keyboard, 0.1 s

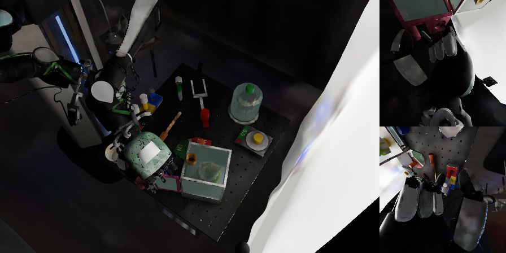R -232 783 491, 4 96 27, -100 2 8, 34, tips 42 103 68, 45 43 74, 24 75 5, 38 75 -8, 53 71 -22. L -126 737 263, -34 82 -45, 81 0 -59, 21, tips 22 -95 74, 22 -47 76, 16 -73 12, 32 -74 0, 49 -73 -10. Camera 902, 0 87 50, 100 0 0

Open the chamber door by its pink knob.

R> z6 L> s3 q1 x21
